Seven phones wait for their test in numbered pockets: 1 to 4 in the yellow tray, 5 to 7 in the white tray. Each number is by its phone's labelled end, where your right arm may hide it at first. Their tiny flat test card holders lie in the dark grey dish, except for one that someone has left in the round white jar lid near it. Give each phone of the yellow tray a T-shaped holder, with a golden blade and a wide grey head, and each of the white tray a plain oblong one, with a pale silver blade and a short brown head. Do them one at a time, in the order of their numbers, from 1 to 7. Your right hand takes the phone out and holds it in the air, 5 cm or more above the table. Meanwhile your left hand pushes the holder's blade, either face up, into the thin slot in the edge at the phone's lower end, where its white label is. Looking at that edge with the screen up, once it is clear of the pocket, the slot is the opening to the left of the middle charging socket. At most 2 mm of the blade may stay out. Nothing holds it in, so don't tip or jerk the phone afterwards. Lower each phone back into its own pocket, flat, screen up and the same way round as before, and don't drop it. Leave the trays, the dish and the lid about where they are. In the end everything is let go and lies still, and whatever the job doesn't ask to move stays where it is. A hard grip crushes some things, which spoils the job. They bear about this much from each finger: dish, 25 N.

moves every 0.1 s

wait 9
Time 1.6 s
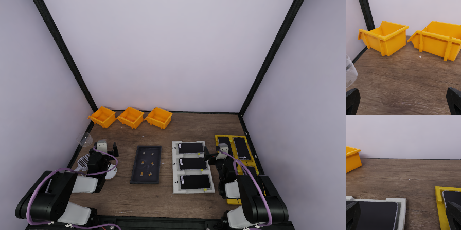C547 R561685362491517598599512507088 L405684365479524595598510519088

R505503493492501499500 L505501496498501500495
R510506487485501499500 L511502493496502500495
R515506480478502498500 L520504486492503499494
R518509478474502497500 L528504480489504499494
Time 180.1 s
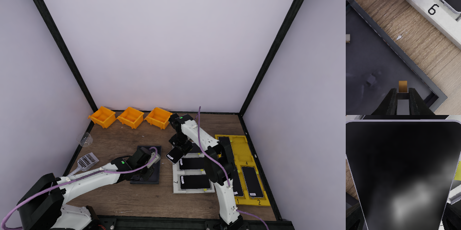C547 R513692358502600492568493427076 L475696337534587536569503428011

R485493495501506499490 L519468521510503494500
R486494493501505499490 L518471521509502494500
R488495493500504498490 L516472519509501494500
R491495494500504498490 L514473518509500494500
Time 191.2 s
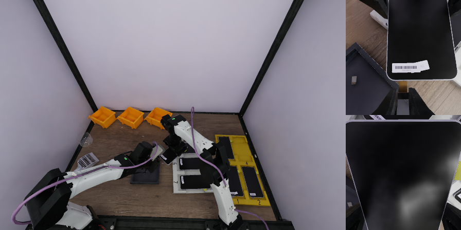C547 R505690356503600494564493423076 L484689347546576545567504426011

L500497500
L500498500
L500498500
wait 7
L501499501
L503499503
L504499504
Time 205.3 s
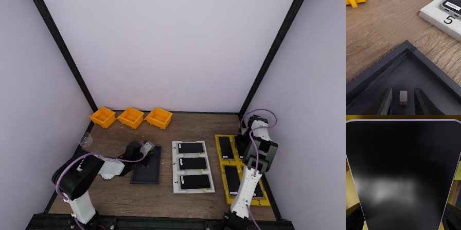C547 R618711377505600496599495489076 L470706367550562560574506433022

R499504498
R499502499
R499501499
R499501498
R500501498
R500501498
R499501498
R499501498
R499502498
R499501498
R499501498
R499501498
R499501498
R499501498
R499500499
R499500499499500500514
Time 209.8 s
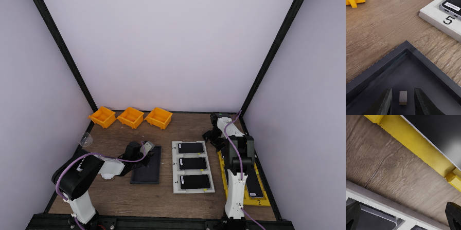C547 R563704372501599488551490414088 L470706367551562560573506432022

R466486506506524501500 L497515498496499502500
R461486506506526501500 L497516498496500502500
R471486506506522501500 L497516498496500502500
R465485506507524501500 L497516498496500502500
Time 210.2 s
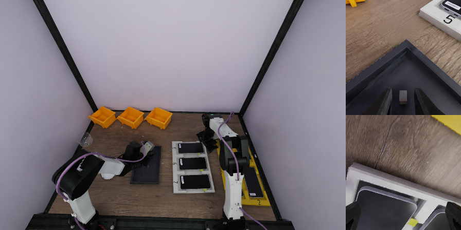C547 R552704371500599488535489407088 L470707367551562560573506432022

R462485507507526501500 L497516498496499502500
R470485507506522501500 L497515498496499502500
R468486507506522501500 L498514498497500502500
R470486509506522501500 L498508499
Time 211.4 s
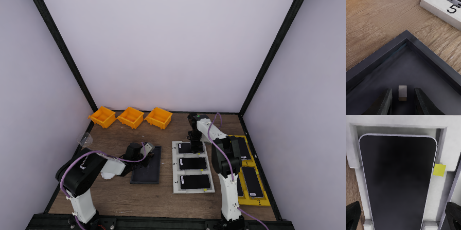C547 R534704372497600494499494400088 L470710367550564558573505432022

R495512505501504500500 L499503499
R498513504501503499500 L498504499
R499512504 L498504499
R499509503 L498503499
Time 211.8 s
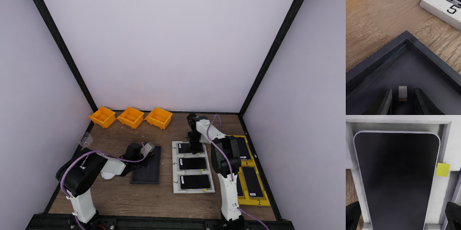C547 R533706372497600494498494400088 L470710367550564559573505432022

R498506505 L499503499
R498506504 L498503499
R499506503 L498503499
R499506503 L498503499
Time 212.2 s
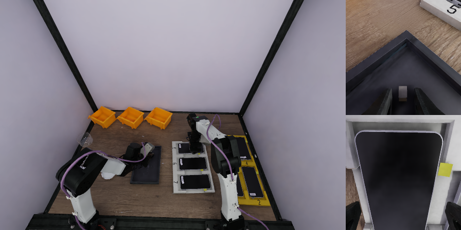C547 R533706373496600495497495400088 L470710367550564559573505432022

R499505503 L498503499
R500504502 L498503499
R500501502 L498503499
R501498502 L498503499
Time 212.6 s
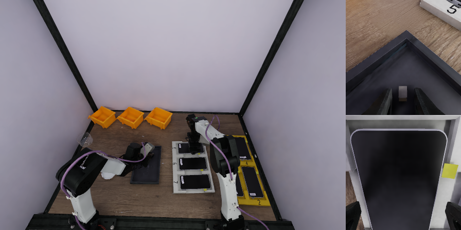C547 R533708373497600495496495400088 L470710367550564559573505432022

R501498502 L498503499
R500498501 L498503499
R500498501 L498503499
R500498501 L498503499
R500498501 L498503499
R500498501 L498503499
R500498501 L498503499
R500498501 L498503499
R500498501 L498503499
R500498501 L498503499
R500498501 L498503499
R500498501 L499503499
R500498501 L498503499
R500498501 L498503499
R500498501 L498503499
R499498501 L499500499
R499498501 L499496500500499500500
R500498501 L500492501501499500500
R500498501 L500487502502499499500
R499498501 L499488501502500500500
R499498501 L499488500502502500500
R499498501 L499488500
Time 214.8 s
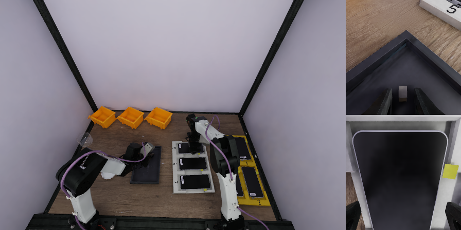C547 R533708373498600495496495400088 L470710367550564558573505432022

L499488500
L499488500
L499488500
L500489501
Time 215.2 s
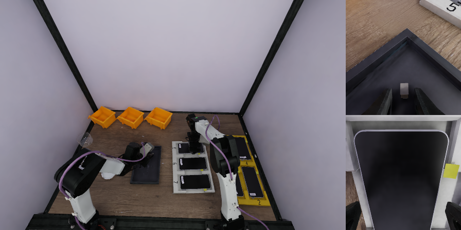C547 R533708373498600495496495400088 L469710366550564558572506431022

L502490501
L502493501
L502497501
L502498501
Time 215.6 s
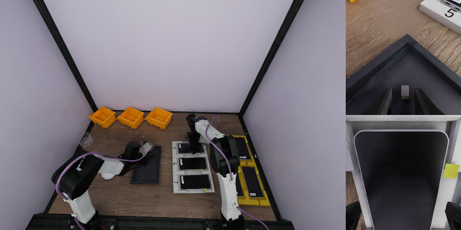C547 R533708373498600495496495400088 L469708367551563558572506431022

L502499501
L502499500
L502499501
L502499501
L502499501
L501499501
L501499501
L501499501
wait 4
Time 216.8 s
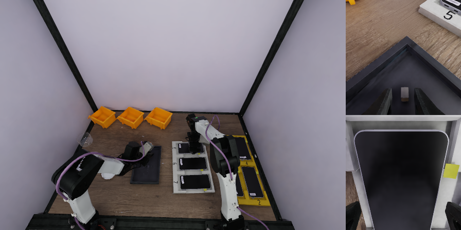C547 R533708373498600495496495400088 L470707367551563559572506431022

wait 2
L501502499
L502503499
L502504499499501500500
L502506498
L501508498498500501500
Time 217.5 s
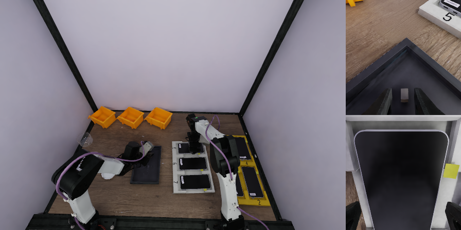C547 R533707373498600495496495400088 L470707367552562559572506431022

L501509498
L500510498497500502500
L499509499
L500509498
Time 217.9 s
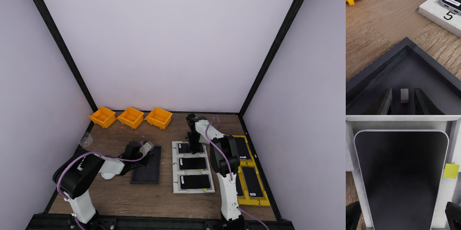C547 R533707373498600495496495400088 L470707367551562559572506431022

L499510497497500501500
L499511497497500502500
L498511497497500502500
L499510497497500502500
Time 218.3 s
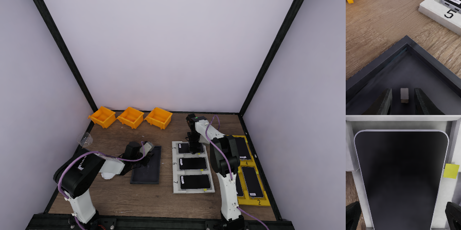C547 R533707373498600495496495400088 L470708367551563558572506431022

L499510497497500501500
L499510497497500501500
L499510496497500501500
L500509496497500501500
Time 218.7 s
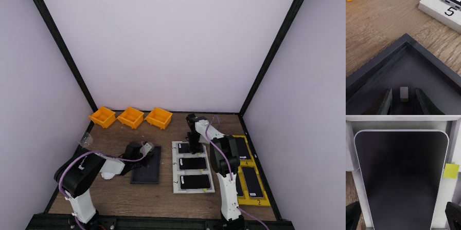C547 R533707373498600495496495400088 L470709367551563558572506430022

L500508497
L500508497
L499508497
L500507497
L500504498
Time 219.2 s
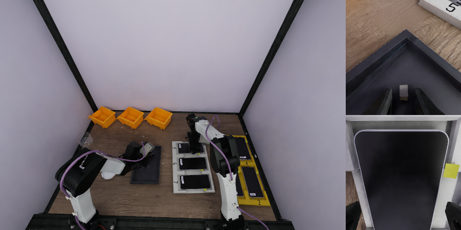C547 R533707373498600495496495400088 L470710367551564557572505430022

L499503498
L499503499
L499503499
L500503499
L500502498
L499502499
L499502499
L499502499
L499502499
L499502499
L499502499
L500502498
L500502498
L500502499
L499502499
L499502499
R499500501 L499502499499500501495
R498500502 L499502499499500501495
R497500502 L499502498499500501494
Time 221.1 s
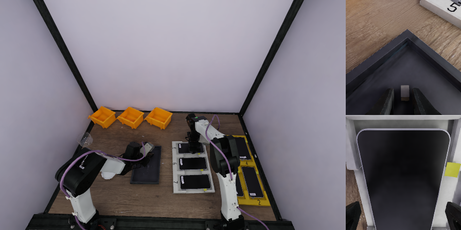C547 R532707374497600496496496400088 L470710367550565557572505431018

R496501502 L500502498500500500494
R497507500 L500502498500500500495
R499511499 L500502497500501500495
R501514498497501499500 L500502497499501500495
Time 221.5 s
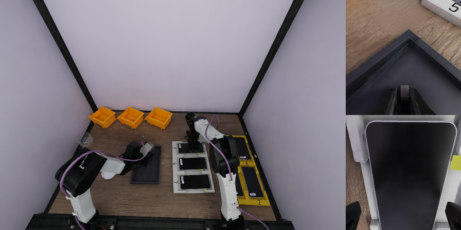C547 R531706375497600498497498400088 L469710367550565558572506431011

R502517497496501499500 L500502497499501500495
R502519496495501498500 L501502497499501500495
R502521496495501498500 L501502497499501500495
R502522496495501498500 L501502497499501500495
